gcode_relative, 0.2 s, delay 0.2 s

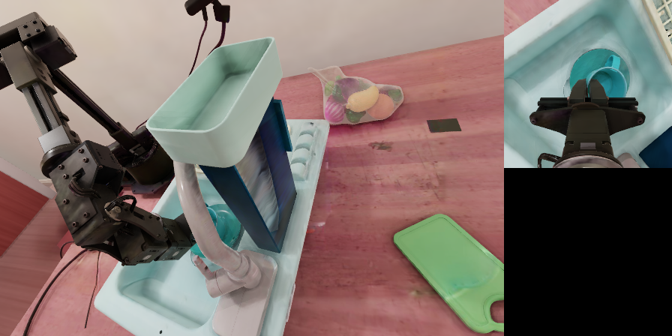R 230 -205 93, -4 34 -94, 71 67 21, 7. Camera 440 -325 378, -32 62 -72, 94 15 -29

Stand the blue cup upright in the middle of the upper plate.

G91 G1 X-0.3 Y-0.7 Z0.3 A0.3 B0.1 C-0.5 S0.0
